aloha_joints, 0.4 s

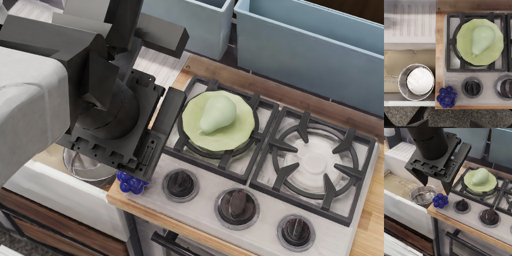R joints 9 71 50 -46 4 8, 237 33 86, 40 0 -92, 0 -100 1, 62. Camera 13 -162 606, 49 23 -84, 42 -91 0
[0.157, 1.242, 0.865, -0.795, 0.065, 0.141, 0.84]

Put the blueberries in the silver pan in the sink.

[0.210, 1.321, 0.865, -0.759, 0.185, 0.450, 0.84]
